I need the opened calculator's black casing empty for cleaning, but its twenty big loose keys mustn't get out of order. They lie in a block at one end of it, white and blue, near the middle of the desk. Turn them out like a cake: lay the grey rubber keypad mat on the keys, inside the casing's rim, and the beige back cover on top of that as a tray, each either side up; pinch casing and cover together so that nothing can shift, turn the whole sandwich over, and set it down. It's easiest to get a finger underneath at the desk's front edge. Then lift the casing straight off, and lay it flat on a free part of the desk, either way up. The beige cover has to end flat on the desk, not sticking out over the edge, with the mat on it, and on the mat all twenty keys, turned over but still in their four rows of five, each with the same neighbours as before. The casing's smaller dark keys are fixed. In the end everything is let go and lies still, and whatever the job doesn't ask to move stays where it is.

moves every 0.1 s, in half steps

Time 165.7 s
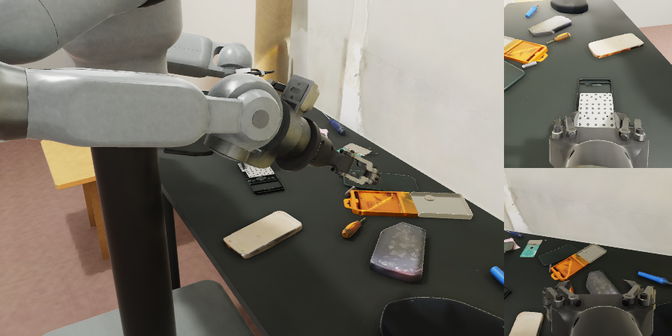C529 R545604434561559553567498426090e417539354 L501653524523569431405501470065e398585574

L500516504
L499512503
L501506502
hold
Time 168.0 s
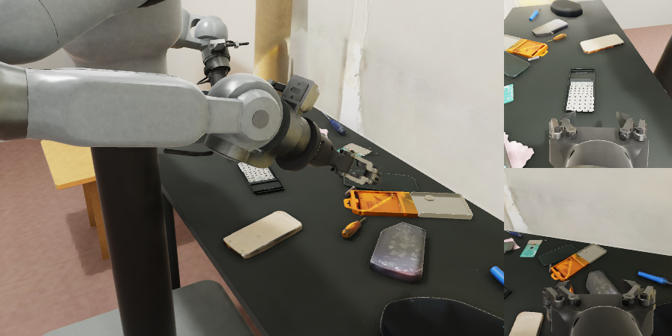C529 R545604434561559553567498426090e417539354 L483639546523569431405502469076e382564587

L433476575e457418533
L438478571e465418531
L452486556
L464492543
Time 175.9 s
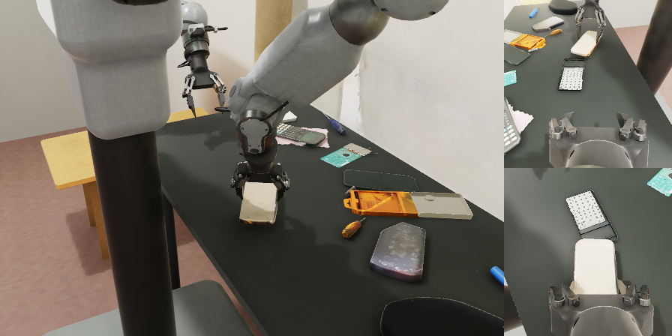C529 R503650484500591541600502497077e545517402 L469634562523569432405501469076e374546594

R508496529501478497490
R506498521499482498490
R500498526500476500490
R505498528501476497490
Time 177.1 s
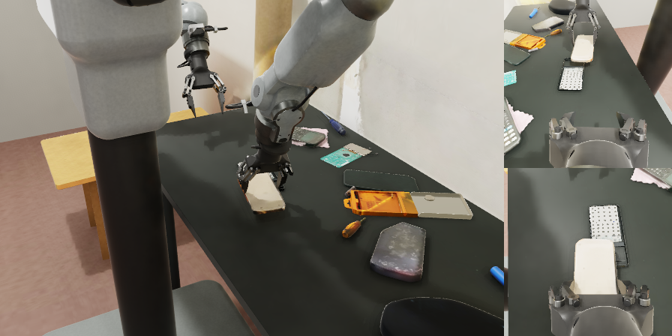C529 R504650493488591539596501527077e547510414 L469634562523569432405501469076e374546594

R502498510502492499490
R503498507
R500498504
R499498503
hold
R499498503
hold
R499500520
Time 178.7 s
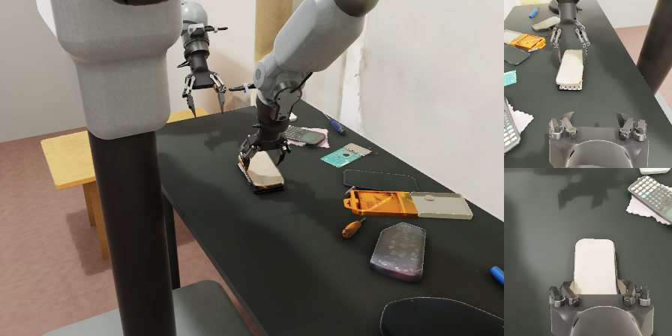C529 R504651520488591540596500529077e548516435 L469634562523569432405501469076e374546594

R496520517
R496520502
R496516500
R497512497
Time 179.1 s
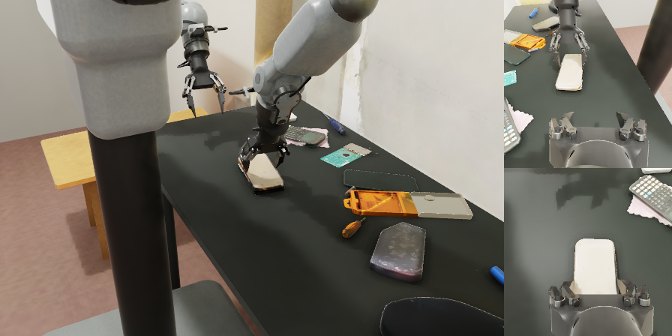C529 R504654522488591540596500529077e548518438 L469634562523569432405501469076e374546594

R497510497
R497506497
R497504497
hold
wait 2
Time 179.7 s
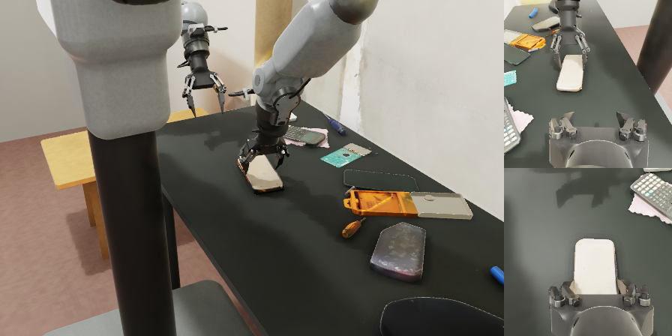C529 R504655522488591540596500530077e548519438 L469634562523569432405501469076e374546594

hold
hold
hold
R502500499500500500514
R502500499500500500513
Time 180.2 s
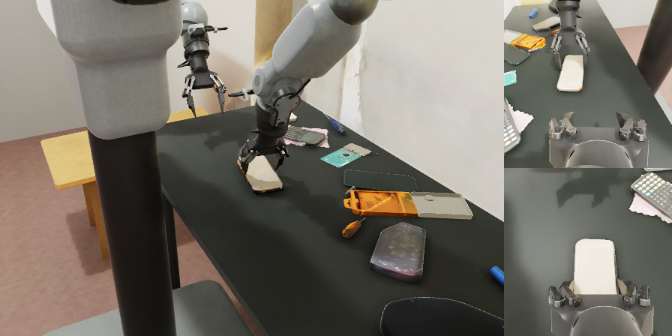C529 R503655522488591540596500530082e548519438 L469634562523569432405501469076e374546594

R500500500500500500509
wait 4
R500502500
R500504500
R502506499
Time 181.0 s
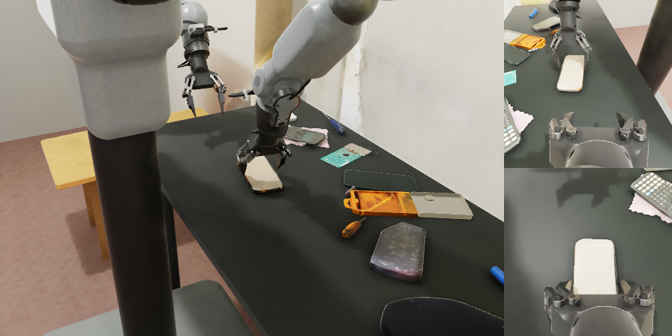C529 R504655522488591540596500530088e548519438 L469634562523569432405501469076e374546594

R500506500
R500508500
R497508499
R497506499
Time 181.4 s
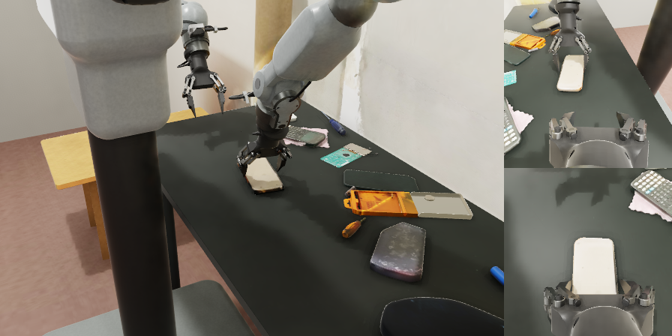C529 R504656522488591540596500529088e548520438 L469634562523569432405501469076e374546594

R497506499
R500504500
hold
hold
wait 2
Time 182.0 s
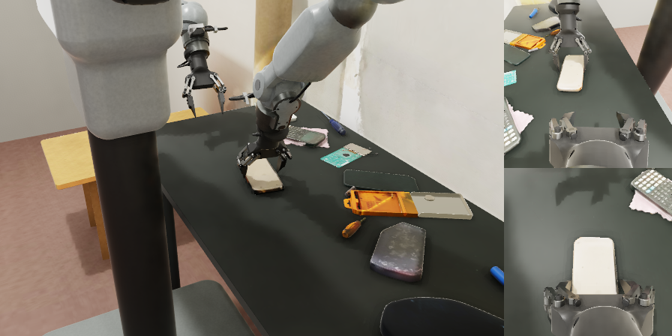C529 R504657522488591540596500529088e547520439 L469634562523569432405501469076e374546594

R497502499498500501478
R497500499498500501478
R500500500500500500485
R500500500500500500490
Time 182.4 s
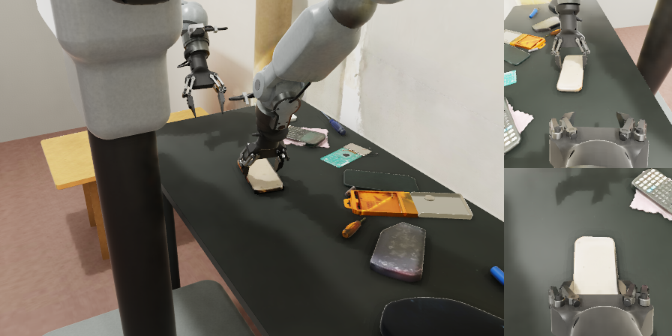C529 R503657522488591539596500530077e547520439 L469634562523569432405501469076e374546594

R500500500500500500490
R500500500500500500490
R500494500
R500490500
R500482496500496500490
R501474493500494500490
R499482472500480500490
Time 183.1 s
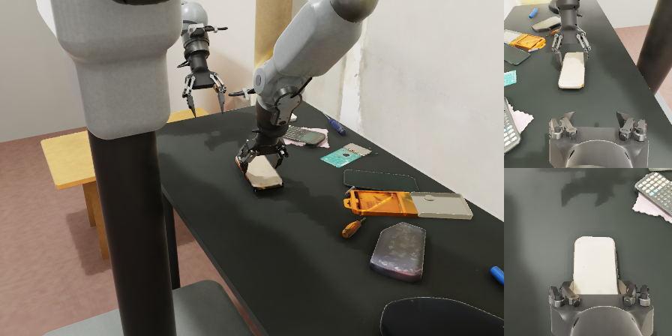C529 R502654520485591538594501535077e548517438 L469634562523569432405501469076e374546594

R496492452502466499490
R499498440499462498490
R497498441499462498490
R499498444501462497490
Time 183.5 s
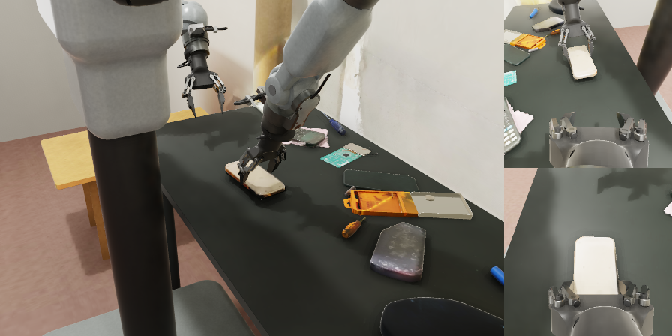C529 R500654509475591533580501560077e548510436 L469634562523569432405501469076e374546594

R498500442499462498490
R498498442499462498490
R497498445499462498490
R496500443499462498490
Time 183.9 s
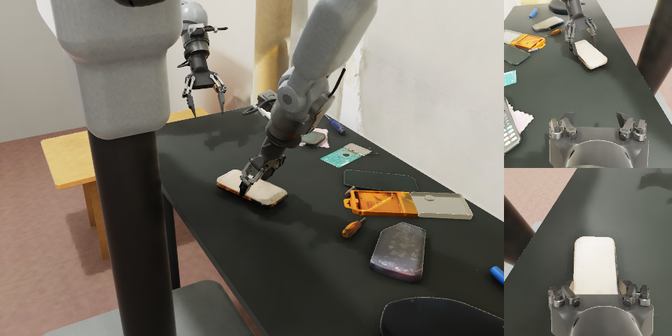C529 R497654497467591525560500580077e547505437 L469634562523569432405501469076e374546594

R496500443500462500490
R496500443500462500490
R499500444499462498490
R496500443499462498490
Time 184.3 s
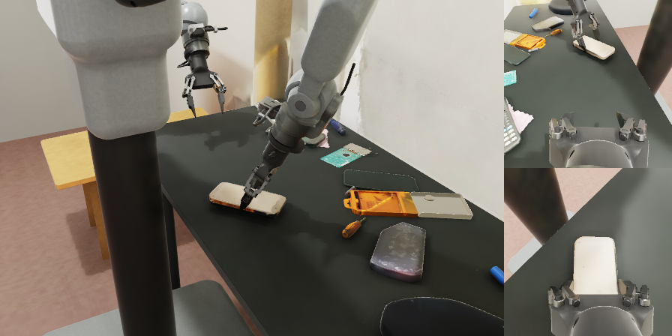C529 R495654485461591514535500594077e546501439 L469634562523569432405501469076e374546594

R494498444499462498490
R492498443499462498490
R490498444500460500490
R492498443500460500490e499494503
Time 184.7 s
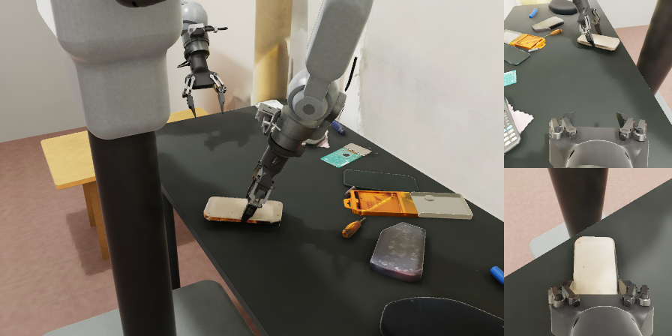C529 R493654473459591503507500600077e545499442 L469634562523569432405501469076e374546594

R494500442499462498490e499498498
R491498445500462500490
R488498444498462501490
R490498444498462501490
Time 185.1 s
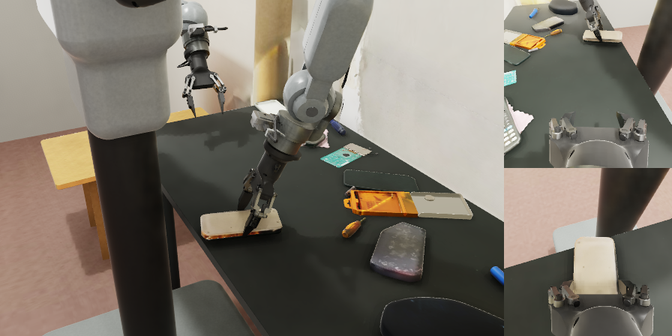C529 R492654462460591491479500598077e545498443 L469634562523569432405501469076e374546594

R489498442500460500490e500500496
R490498444500460500490e503504490
R484498446501462502490
R484498446501462502490
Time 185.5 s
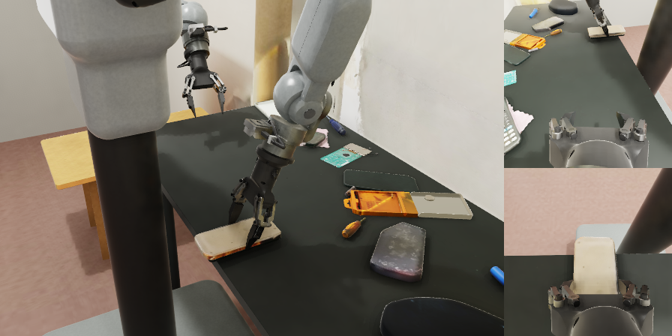C529 R490654450465592480451500587077e545498444 L469634562523569432405501469076e374546594

R483498442498462501490
R485504459499474503490e505516491
R489510472499484503490e509524479
R492514490
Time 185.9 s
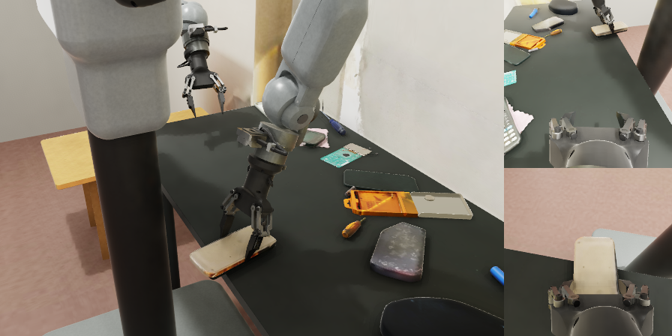C529 R488655442468591473437501577077e545501444 L469634562523569432405501469076e374546594

R496514500
R499510503
R499506503e507514480
R500504504e505510481
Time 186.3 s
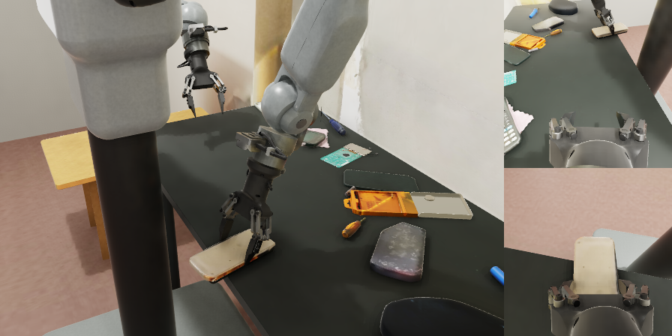C529 R488657442468591473436501577077e546503442 L469634562523569432405501469076e374546594

R497502503
hold
hold
hold
R499500503500500500514
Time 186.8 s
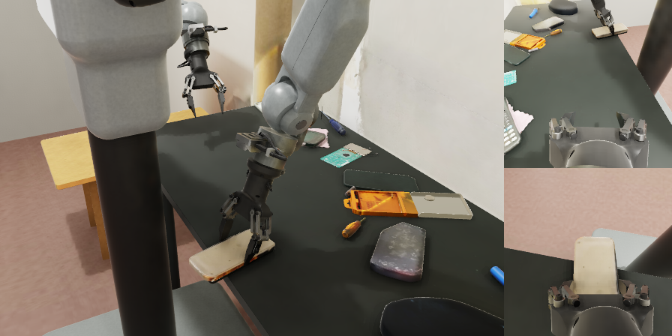C529 R488657442468591473437500577078e546504441 L469634562523569432405501469076e374546594

R500500500500500500514
R500500500500500500511
hold
hold
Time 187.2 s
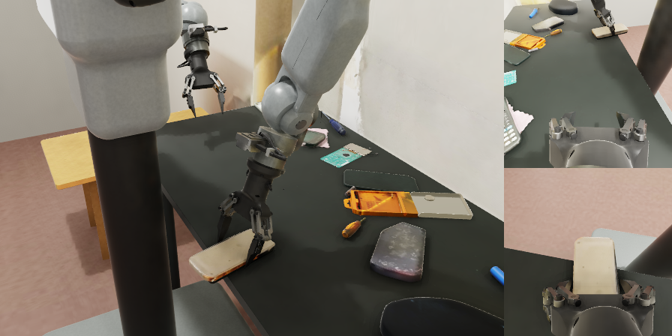C529 R488657442468591473436500577089e546503441 L469634562523569432405501469076e374546594

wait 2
R500494500
R500488500
R502478499
R503470501
R501452502505504502500
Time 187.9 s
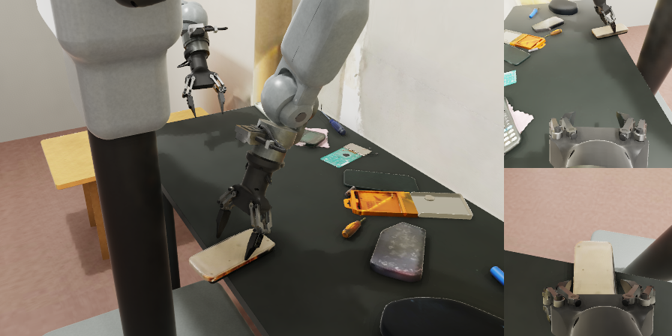C529 R487652442467591474436499577089e546500439 L469634562523569432405501469076e374546594

R497436503509506505500e493438440
R491450510518514512500
R486472519527522517500
R484482513525526520500
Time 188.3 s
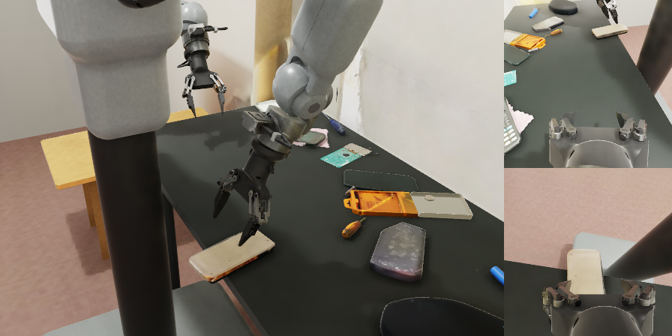C529 R484643444457589489445483581089e545493422 L469634562523569432405501469076e374546594

R481484512525526520500
R485486515527526517500
R484486513527526517500
R482486514527526519467
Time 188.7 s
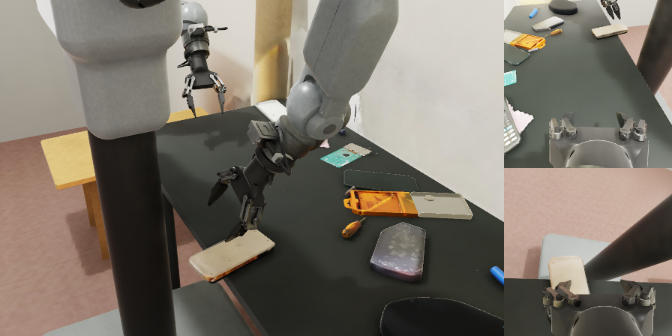C529 R480640447445582514462460583085e541495401 L469634562523569432405501469076e374546594

R484488513527526519467
R486490512527526517476e471530414
R485490511527526517493e467534420
R483492505526528515500
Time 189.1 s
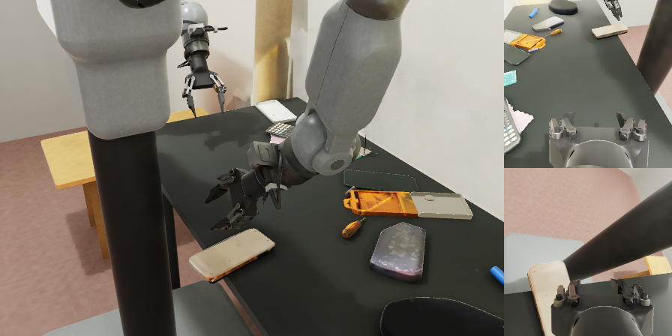C529 R477637450440570539481440578057e535502384 L469634562523569432405501469076e374546594

R484494502526528515500
R485494500526530515500
R488496496525532514500
R485496491522534511500
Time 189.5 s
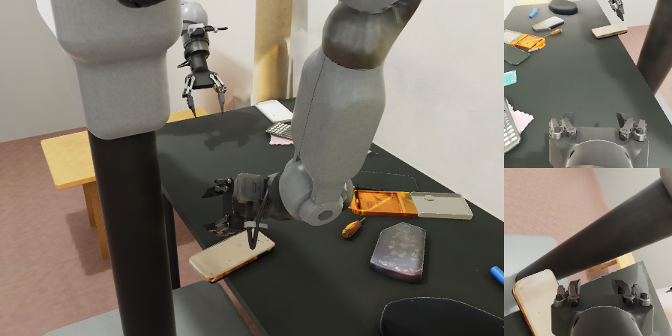C529 R474635451444554562502426567057e526510369 L469634562523569432405501469076e374546594

R485496485519534509500
R486496482518536506500
R489500479517538504500e417532428
R488498475513540501500e430524445
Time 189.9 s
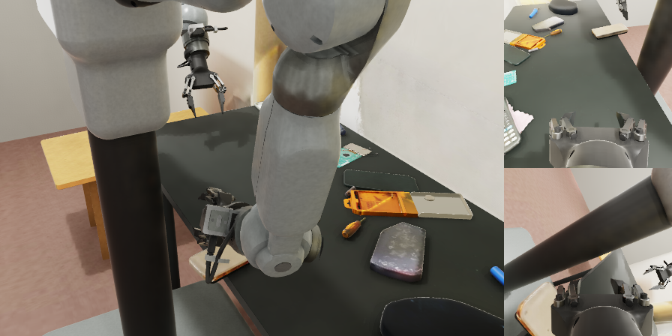C529 R472634447460544581519418554057e513516356 L469634562523569432405501469076e374546594

R491500473512542497500
R486498471509538496500
R490500471506540493500e414512453
R484500467504540494500
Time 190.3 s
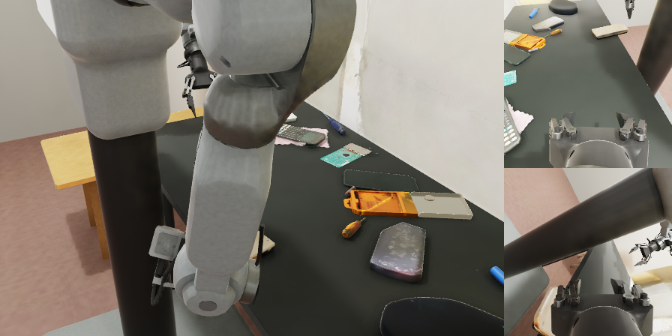C529 R470634442485539591528413542057e498519348 L469634562523569432405501469076e374546594

R488502466503542492500
R492506469501542491500
R495506472500542489500
R496508474499540487500e336506479
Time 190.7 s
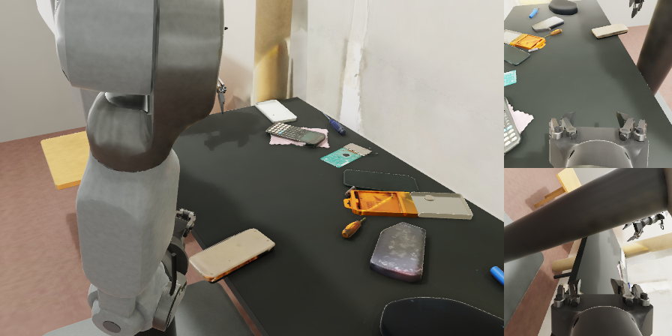C529 R469635436510539591531411534057e477520340 L469634562523569432405501469076e374546594

R496512474499540487500e321508491
R506516472497544486500
R505516474498542484500
R503514481498538486500e351524533
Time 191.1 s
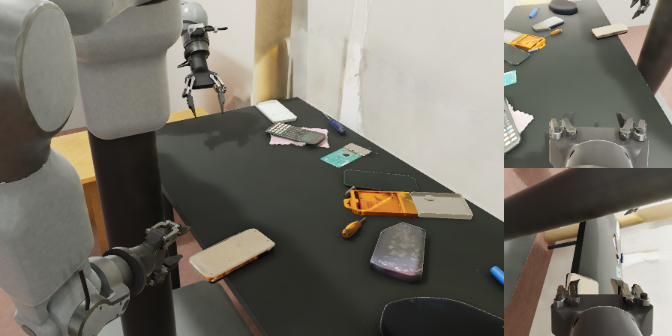C529 R468638431541538583530409527057e443523342 L469634562523569432405501469076e374546594

R503518481498538486500e346526546
R511518480498542484500
R509518481497542482500
R506530489501534482500e389556572
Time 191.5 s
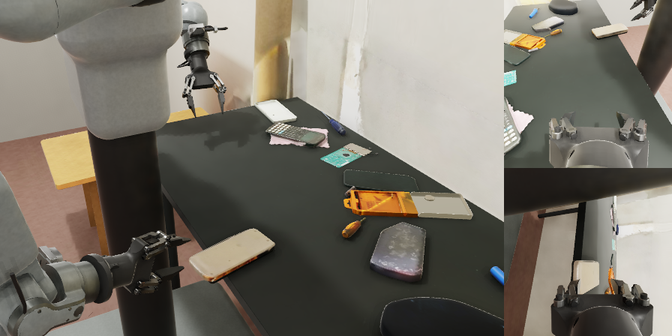C529 R469642427564533569526406521057e419530351 L469634562523569432405501469076e374546594

R504540494505524485500e404568576
R510540492504520488500
R509532496504512490500
R504526500505504491500e468544543
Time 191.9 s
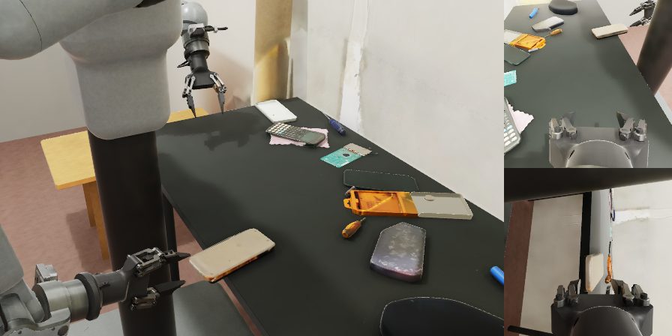C529 R470648425574527562521404517057e408540361 L469634562523569432405501469076e374546594

R503522503504502494500e468536543
R509516496502504495500
R506512500
R504510500e486518523
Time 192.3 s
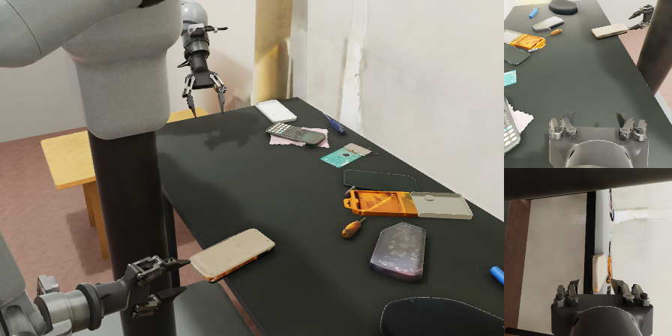C529 R470653426574524563519403515057e404546367 L469634562523569432405501469076e374546594

R503508501503500497500e483518527
R506508498502504495500
R506510500
R504506500
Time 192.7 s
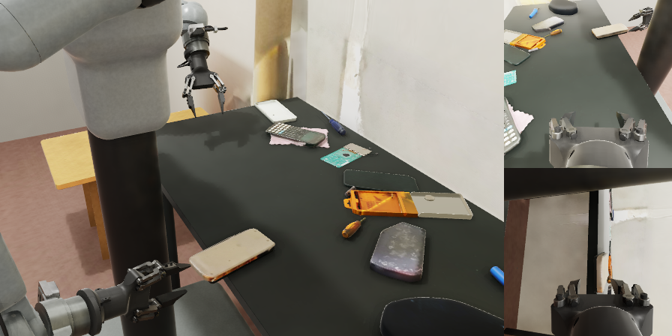C529 R470655425575522562517402514057e402549370 L469634562523569432405501469076e374546594

hold
hold
R503496503
R503496503
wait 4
R511500511505500496500
R524500521509500490500
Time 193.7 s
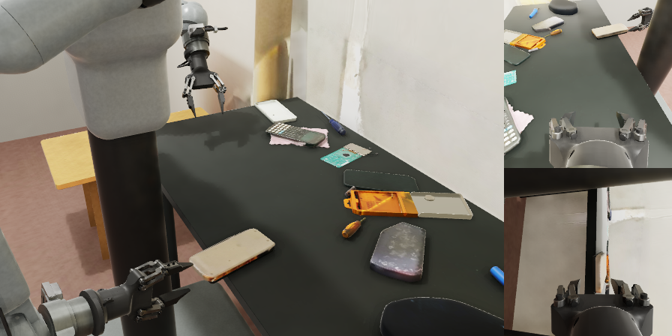C529 R471654426575520563515402512057e402551371 L469634562523569432405501469076e374546594

R534502529512500487500
R538502534514500486500
R536502535513500488500
R535502533513500488500
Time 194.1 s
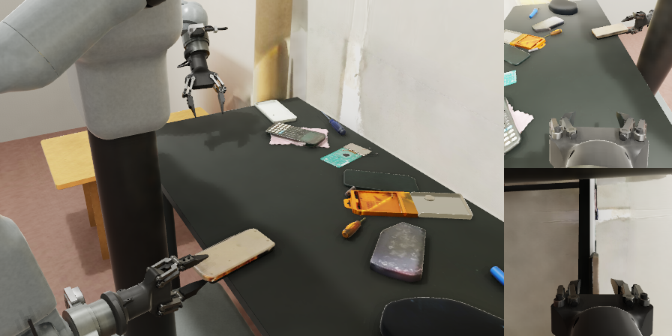C529 R479654433577505564504400503057e406562375 L469634562523569432405501469076e374546594

R525502524509500490500e507538527
R518504518506500493500e504528524
R511502506502502499460
R503502501500500500460
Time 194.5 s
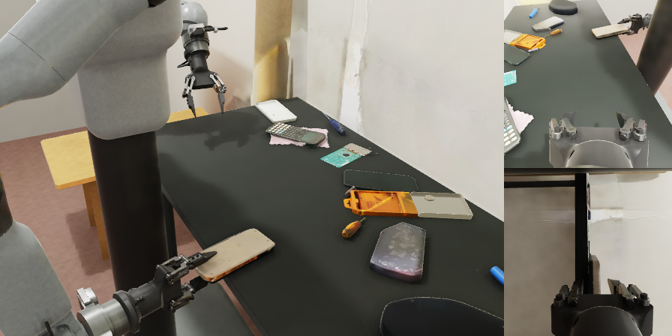C529 R482653436577499564500400499036e407567379 L469634562523569432405501469076e374546594

R499504498500500500463
R497504497501500502481
R500500500501500502492
R500500500500500500492
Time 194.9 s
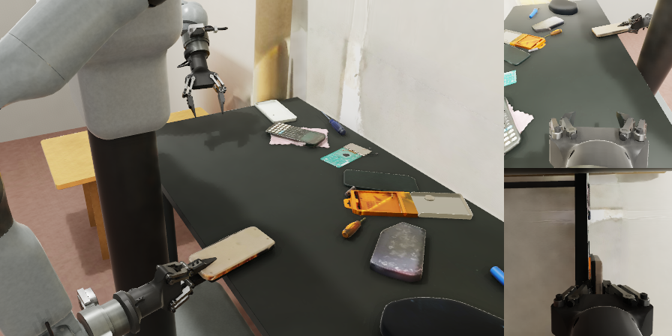C529 R482653436577499564500400499017e408567379 L469634562523569432405501469076e374546594

R499504498498500501492
R499504498
hold
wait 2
R499488498
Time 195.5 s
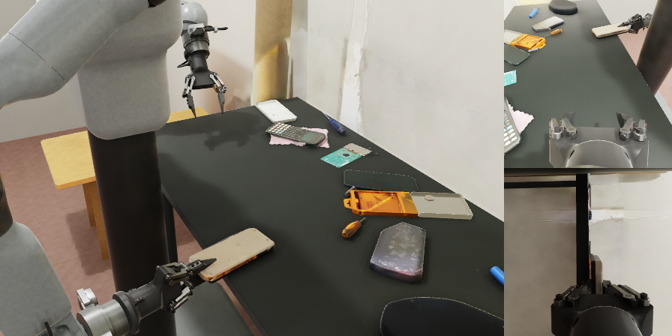C529 R482654436577500564501400499017e407566378 L469634562523569432405501469076e374546594

R499476498
R499452498506500508490
R502434499509500518490
R500426500513500527490
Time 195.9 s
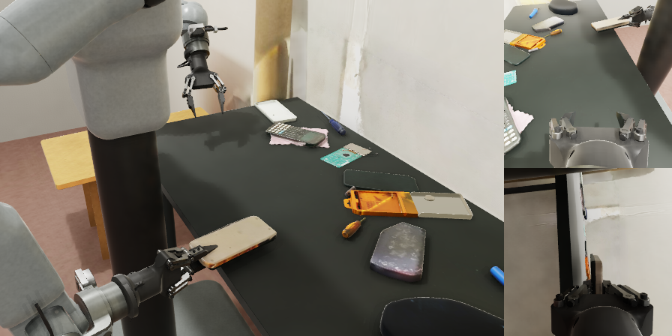C529 R483644436577504564510401495017e403556374 L469634562523569432405501469076e374546594

R499426503517502532490
R500432504518502534490
R502440506518502534490
R505448507518504534490
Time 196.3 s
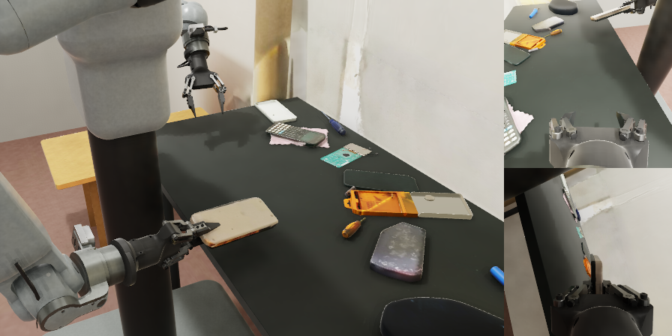C529 R484633436576515563534408481017e400538367 L469634562523569432405501469076e374546594

R506454508518504534490
R506456510520506533490e511432474
R509458511520506533490
R507462517520506533490
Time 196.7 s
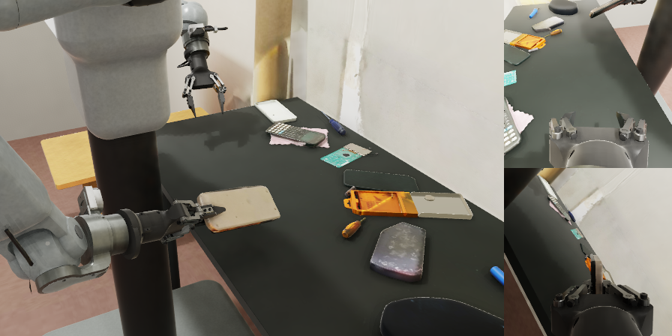C529 R486625438575525561554423466017e402525363 L469634562523569432405501469076e374546594

R509464516519508531490
R511466515521508530490
R511468515522510532490e532456472
R511472515521510530490
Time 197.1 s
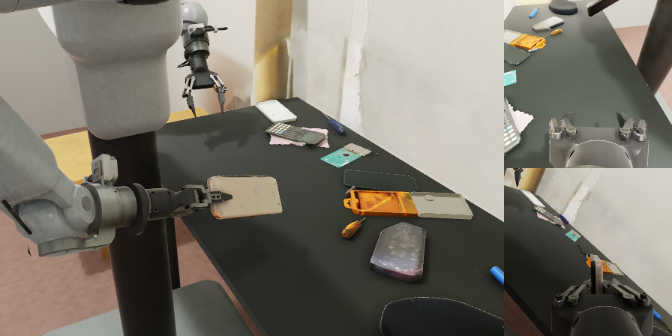C529 R489620440573534559566443451017e406516358 L469634562523569432405501469076e374546594

R508474519523510530490
R507478517525510529490
R505478517525510529490
R504482516525512529490
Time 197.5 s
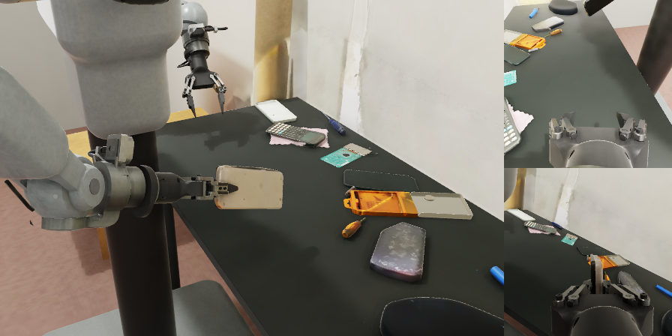C529 R492616442571539559570467437017e413511354 L469634562523569432405501469076e374546594

R503484514525512529490
R501488513526512526490
R501490513527512524490e524494486
R497494510527514524490e520498490
